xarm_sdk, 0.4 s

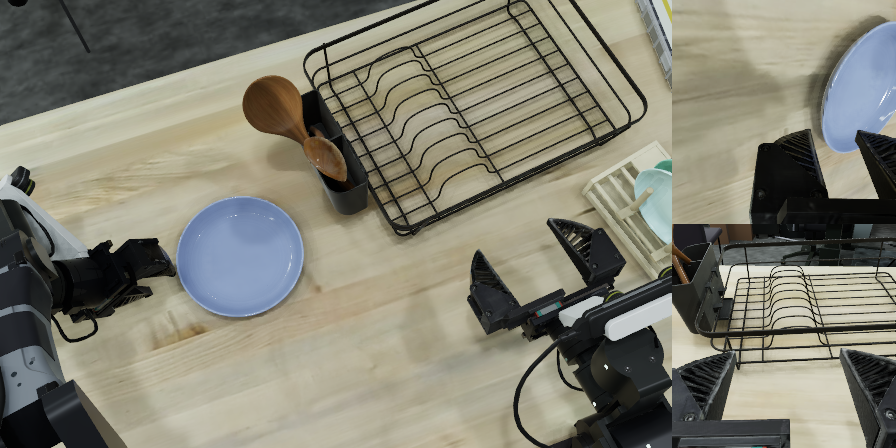R 262 -231 144, 99 8 -14, 8 -100 0, 93. L 396 207 68, 15 -57 -81, 12 -80 58, 41. Camera 37 83 1026, 34 -12 -93, -33 -94 0
right.set_servo_cartesian([262.1, -231.4, 144.1, 178.6, -82.0, 5.9])
right.set_gripper_position(850)
left.set_servo_cartesian([396.0, 207.3, 68.0, 144.3, -2.9, 10.4])
left.set_gripper_position(376)

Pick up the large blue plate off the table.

right.set_servo_cartesian([262.1, -231.4, 144.1, 178.6, -82.0, 6.0])
left.set_servo_cartesian([388.2, 183.0, 36.1, 143.9, 0.3, 11.8])
left.set_gripper_position(364)
